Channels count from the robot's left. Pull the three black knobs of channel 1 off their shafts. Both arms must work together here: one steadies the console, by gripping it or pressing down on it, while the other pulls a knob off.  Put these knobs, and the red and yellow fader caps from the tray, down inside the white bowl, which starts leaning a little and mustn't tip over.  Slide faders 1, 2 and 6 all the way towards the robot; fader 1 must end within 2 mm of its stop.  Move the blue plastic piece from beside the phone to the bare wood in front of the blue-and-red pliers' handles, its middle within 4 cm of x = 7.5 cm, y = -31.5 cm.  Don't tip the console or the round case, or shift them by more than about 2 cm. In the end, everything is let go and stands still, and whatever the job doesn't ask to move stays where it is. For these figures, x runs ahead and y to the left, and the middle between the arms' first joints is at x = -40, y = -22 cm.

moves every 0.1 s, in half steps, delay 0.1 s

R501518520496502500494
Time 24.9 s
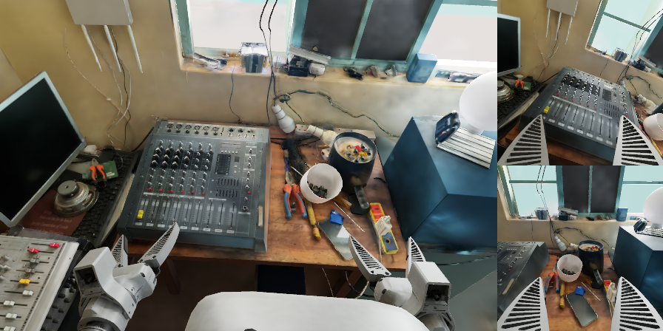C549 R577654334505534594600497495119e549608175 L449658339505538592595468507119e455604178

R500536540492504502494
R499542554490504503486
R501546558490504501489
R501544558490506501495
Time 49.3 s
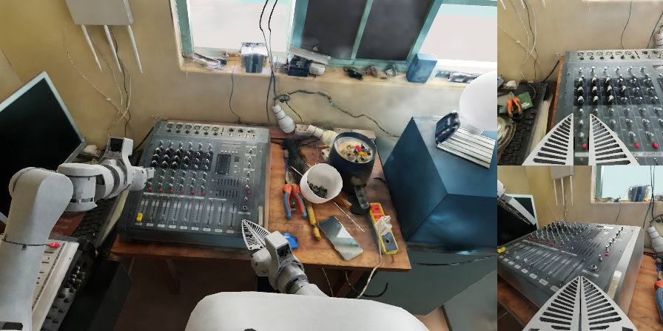C549 R503693367454530584587498549000e570648216 L430678405507571570599501490023e399629269

R500506498 L503494546e486468541
R502506498 L501508548e480460539
R502508496 L488510543
R500508496 L494514530
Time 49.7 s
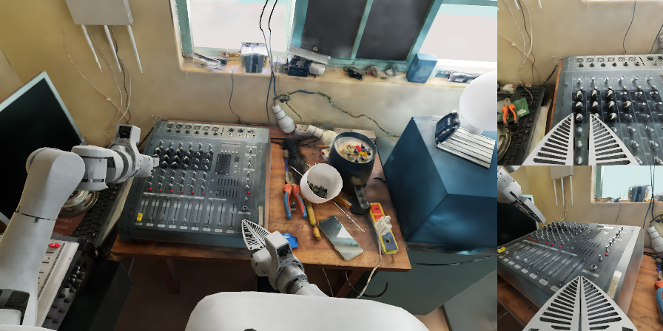C549 R503693367454530584587498549000e570648216 L431679414507571570599501490023e398625278

R500506498 L497524518
R502506498 L495526512e484478507
R502508496 L496526508e482476505
R500508496 L488522509
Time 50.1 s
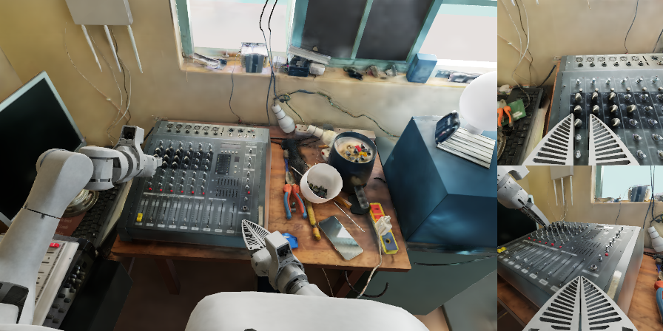C549 R503693367454530584587498549000e570648216 L431683416507570571599501490023e397622280

R500508496 L494516504500498500496
R502506498 L496510502
R502506498 L496506502500500500479
R500508496 L496506502500500500481e496492502
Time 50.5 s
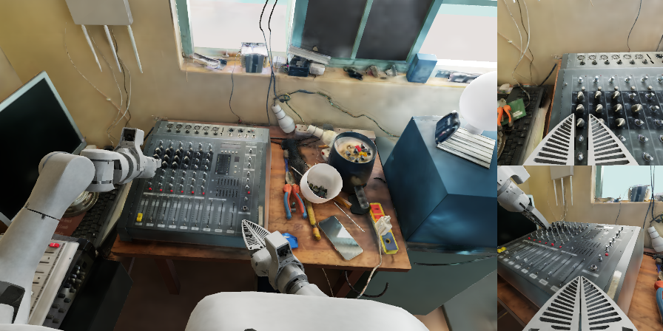C549 R503693367454530584587498549000e570648216 L431685417506570571600501490010e396621280

R500508496 L502504500500500500491
R502508496 L502504500500500500491
R502508496 L502504500500500500491
R500506498 L502504500
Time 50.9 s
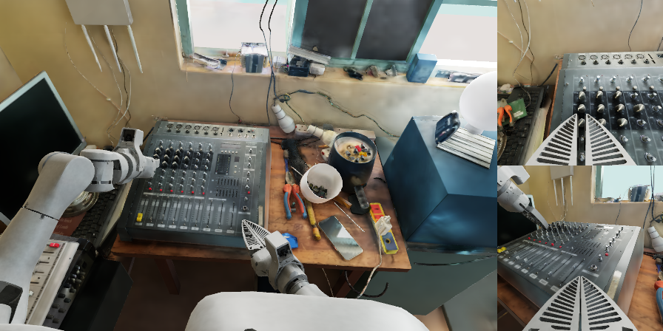C549 R503693367454530584587498549000e570648216 L431685417506570571600501490010e395620280

R500506498 L502504500
R502508496 L502502500
R502508496 L502498500
R500508496 L502492498
R500506498 L502484496
R502506498 L502472494e488482501
R502508496 L500464492e484476501
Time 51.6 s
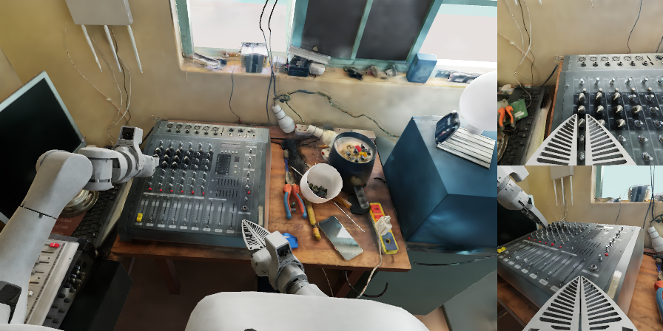C549 R503693367454530584587498549000e570648216 L431683416506571571600500490010e395620280

R500508496 L494454492
R500506498 L493450490
R502506498 L500470494
R502508496 L500488498e486474503
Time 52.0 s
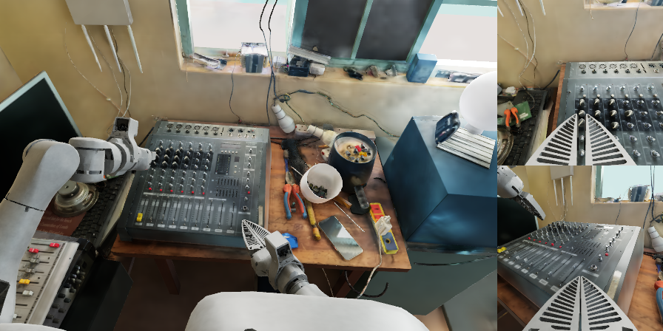C549 R503693367454530584587498549000e570648216 L430674414506570571600501490010e393616280

R500508496 Le486476503
R500506498 L490496505
R502506498
R502506498
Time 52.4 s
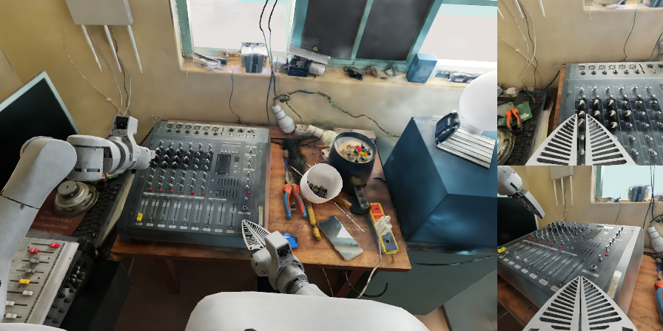C549 R503693367454530584587498549000e570648216 L430673414507571571599501490010e391613280

R500506498
R500506498
R500506498
R500506498
R500506496
R500506496
R502506498
R502506498
R500506498
R500506498 L528498496500506500491
R500506498 L554498495502512498491
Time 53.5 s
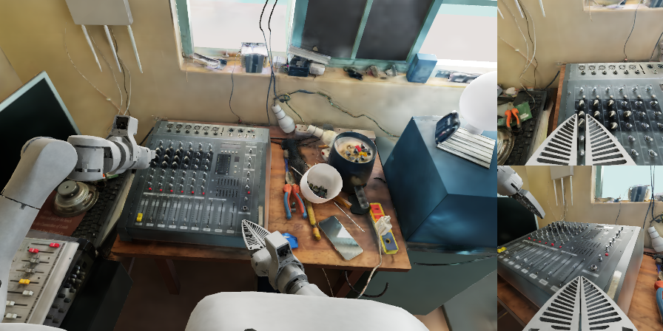C549 R503693367454530584587498549000e570648216 L431673414507571571599501490010e391613280

R500506498 L570494496504518498491
R500506498 L574494494504518500491e497486510
R500506496 L572492494502516500491e497484514
R502506496 L570486498504518498491
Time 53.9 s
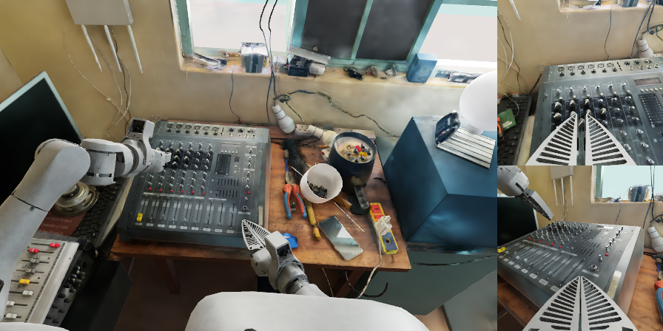C549 R503693367454530584587498549000e570648216 L446674413515570570597501478010e391612282

R502506498 L576486498504518498491
R500506498 L570490496504516500491
R500506498 L574490496504518500491
R500506498 L576492496504518502491
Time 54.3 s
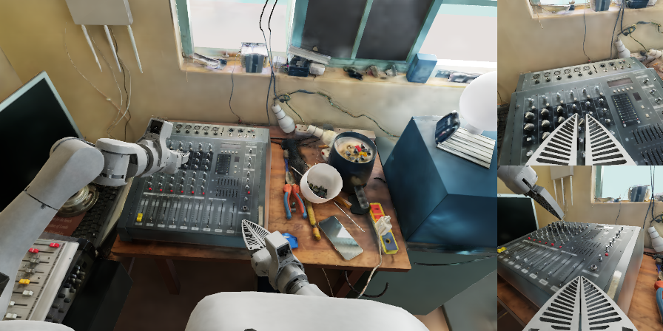C549 R503693367454530584587498549000e570648216 L458672412524568569594501467010e392612285

R500506498 L574490498504516502491
R500506498 L576492496504514502491
R500506496 L576496494504514504491
R502506496 L576496494504514506491
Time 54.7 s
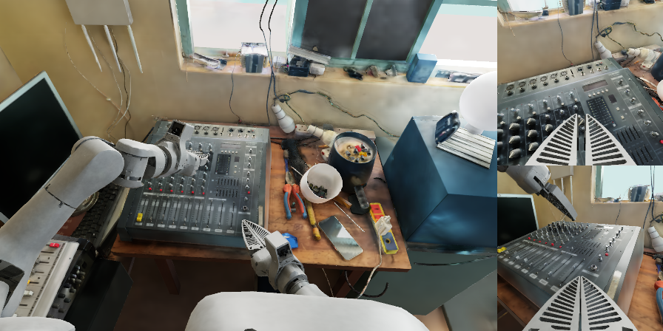C549 R503693367454530584587498549000e570648216 L473672411530567568590504457010e395613290

R502506498 L574494496504514506491
R500506498 L576494498504514506491e524498537
R500506498 L574494496504512506491e524496537
R500506498 L572488502504512504491
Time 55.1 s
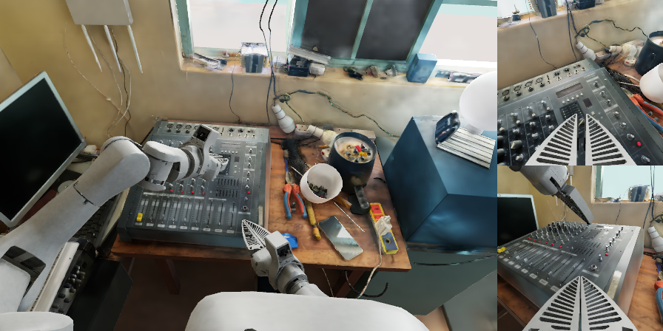C549 R503693367454530584587498549000e570648216 L489674409533567566585510448010e401614297

R500506498 L576490500504514504491
R500506498 L574494498504512506491
R502506496 L574496496504512506491
R502506496 L576496496504514506491
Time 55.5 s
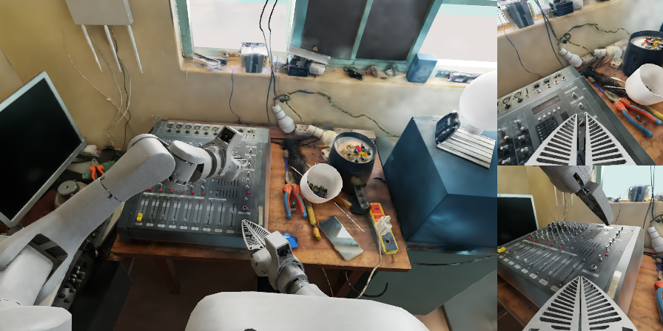C549 R503693367454530584587498549000e570648216 L504673408537567565579514441010e408615304

R500506498 L574498496504514506491
R500506498 L574496496502512504491
R500506498 L574496496502512504491e538484540
R500506498 L574498496504514506491e536480540
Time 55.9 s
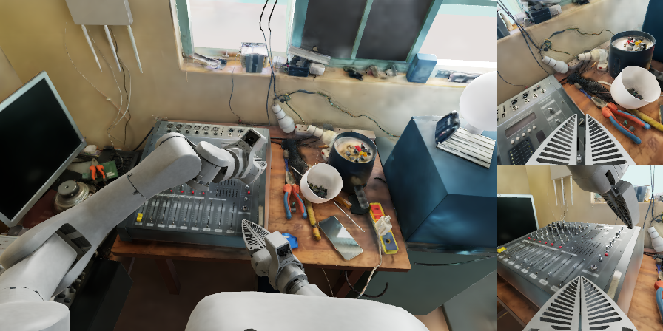C549 R503693367454530584587498549000e570648216 L519675407540567563572519434010e416614311

R500506498 L572492502504512504491
R500506498 L576494500504510504491
R502506496 L576498496504510504491
R502506496 L574506494502508506491
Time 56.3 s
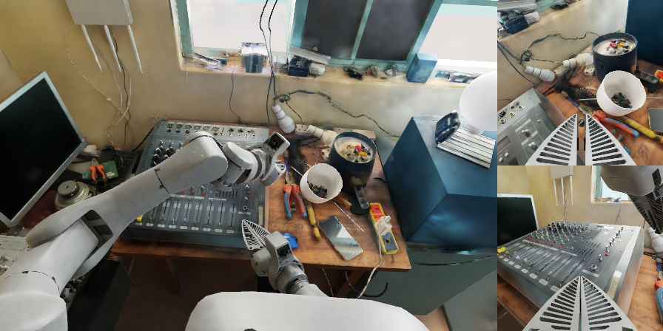C549 R503693367454530584587498549000e570648216 L531675406542567562567523430010e423613317

R500506498 L574512496500506506491
R500506498 L574514494500506504491
R500506498 L572516494502506504491
R500506498 L574516496502506504491e565488520
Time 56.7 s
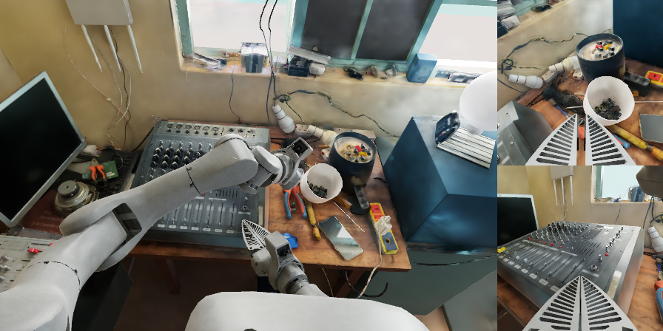C549 R503693367454530584587498549000e570648216 L545679405541568560563526427010e435612321

R500506498 L576516494502504504491e569486518
R502506498 L574516500502502504491
R502506496 L576522498500504504491
R500506496 L568520500
